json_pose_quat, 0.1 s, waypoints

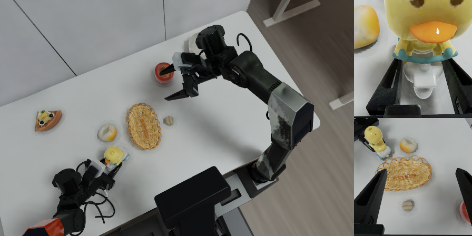R 347 -106 250, 24 87 -43, 96 -27 -2, 77. L 258 147 35, 42 -76 -50, -88 -48 -1, 42. Camera 55 1 901, 27 -13 -95, -44 -90 0
{"right": {"position": [0.347, -0.106, 0.250], "rotation": [0.329, -0.675, -0.507, -0.422], "gripper": 0.077}, "left": {"position": [0.258, 0.147, 0.035], "rotation": [0.252, 0.744, -0.442, 0.433], "gripper": 0.042}}

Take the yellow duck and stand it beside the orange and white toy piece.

{"right": {"rotation": [0.325, -0.678, -0.505, -0.423], "gripper": 0.078}, "left": {"position": [0.256, 0.148, 0.018], "rotation": [0.254, 0.746, -0.442, 0.430], "gripper": 0.000}}
